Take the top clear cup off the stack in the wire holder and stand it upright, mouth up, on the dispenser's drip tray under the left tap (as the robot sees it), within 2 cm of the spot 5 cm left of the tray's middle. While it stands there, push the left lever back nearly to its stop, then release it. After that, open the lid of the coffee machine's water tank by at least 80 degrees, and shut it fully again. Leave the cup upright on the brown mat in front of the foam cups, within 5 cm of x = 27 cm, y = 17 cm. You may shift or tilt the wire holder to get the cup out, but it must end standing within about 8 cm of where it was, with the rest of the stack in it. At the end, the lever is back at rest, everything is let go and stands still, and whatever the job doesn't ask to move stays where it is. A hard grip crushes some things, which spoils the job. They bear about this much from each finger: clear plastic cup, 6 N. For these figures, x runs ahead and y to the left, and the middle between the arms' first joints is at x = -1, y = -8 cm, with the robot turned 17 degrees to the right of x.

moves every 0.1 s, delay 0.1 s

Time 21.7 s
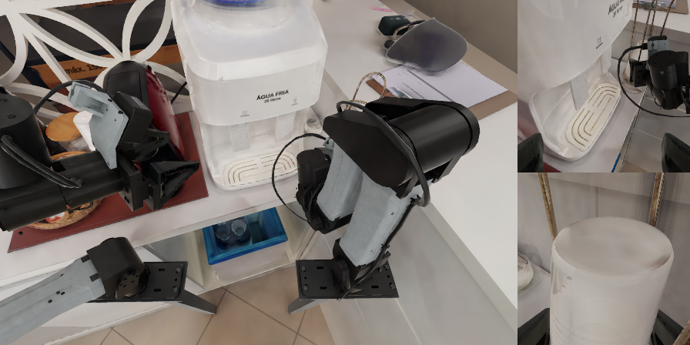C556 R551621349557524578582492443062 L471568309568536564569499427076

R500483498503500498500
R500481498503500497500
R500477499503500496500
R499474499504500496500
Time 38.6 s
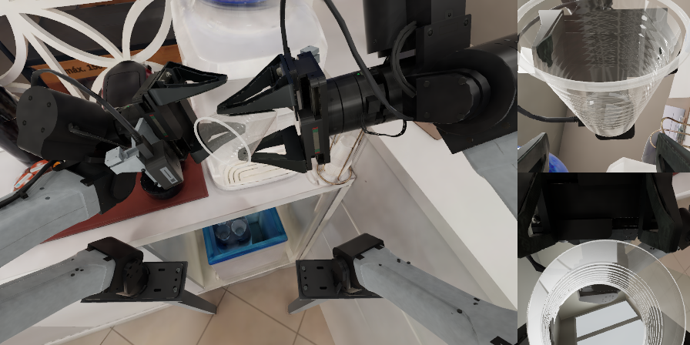C556 R491542296404523484524597491062 L493547309596475492524596487069

R490496504 L500493488502508501500
R491498507 L500497491500506501500
R490501509501504500500 L499499493499504502500
R489503509501503500500 L499500495498503502500
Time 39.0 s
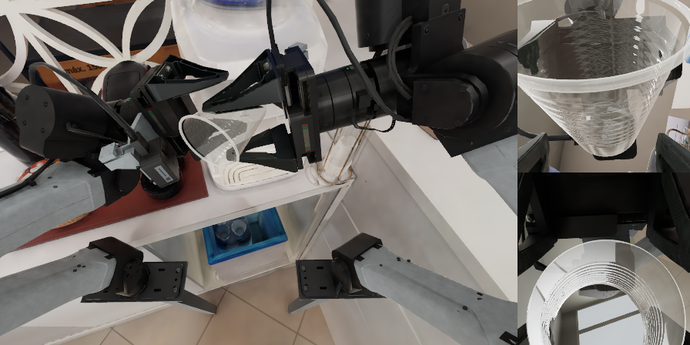C556 R488540295404522482524597491062 L493545307596474487524596488069

R491505509500504500500 L500501496498503502500
R491506510500504500500 L500501497498503502500
R490506510500504500500 L500501498498502502500
R492505509500504499500
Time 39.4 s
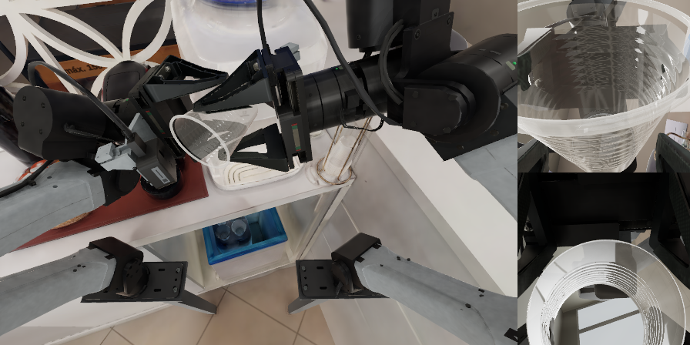C556 R486541296404521481523597490062 L493545306596475485523596487069

R494504509501504499500
R497504509501504499500
R497503508501504500500
R498502507501503500500
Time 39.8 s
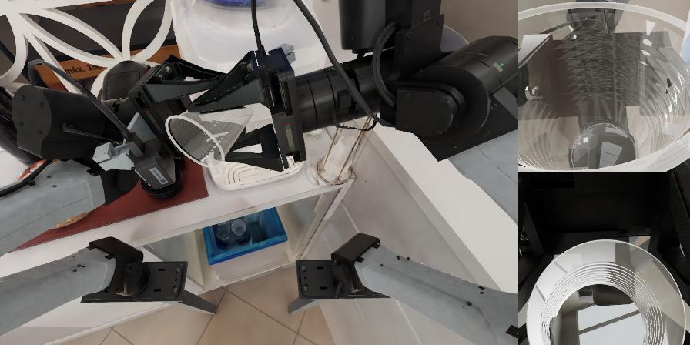C556 R485542297404522482524596490062 L493546306596476485522597486069

R498503507501503500500
R498503505
R499503503
R499501502
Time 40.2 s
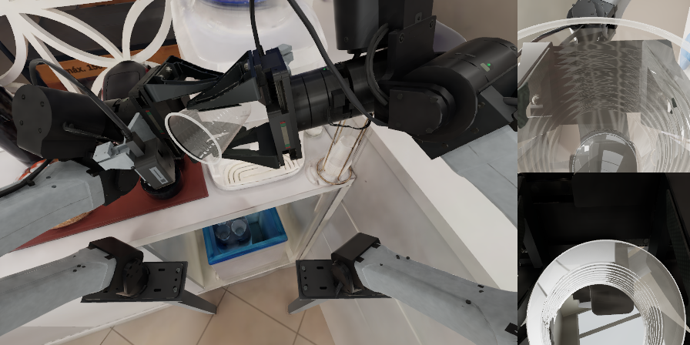C556 R484543298404522484524596490062 L493546306596476485521596485069

hold
hold
hold
L500499499502500499481
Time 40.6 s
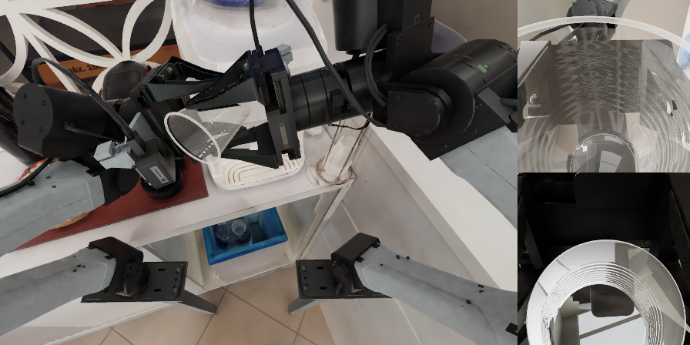C556 R484543298404522484524596490062 L493546306596476485521596484069

L500499499501500499481
L499499499502500499490
hold
hold
